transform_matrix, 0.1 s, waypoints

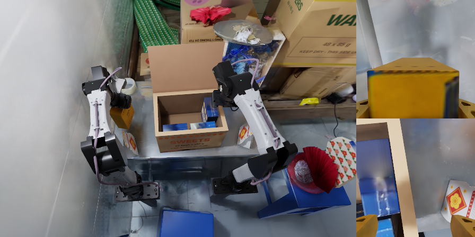R 300 -184 263, 37 -15 -92, -11 -99 12, 59. L 373 284 204, 40 -8 -91, -24 -97 -2, 57. Camera -141 39 927, 49 -2 -87, -6 -100 -1
right matrix: 0.924 -0.110 0.366 0.300 -0.058 -0.987 -0.150 -0.184 0.378 0.118 -0.918 0.263; gripper: 0.059
left matrix: 0.886 -0.241 0.397 0.373 -0.228 -0.970 -0.079 0.284 0.404 -0.021 -0.915 0.204; gripper: 0.057

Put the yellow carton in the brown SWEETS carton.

right matrix: 0.926 -0.123 0.358 0.267 -0.083 -0.989 -0.125 -0.233 0.369 0.086 -0.925 0.263; gripper: 0.058
left matrix: 0.883 -0.207 0.421 0.383 -0.213 -0.977 -0.033 0.274 0.417 -0.061 -0.907 0.254; gripper: 0.051
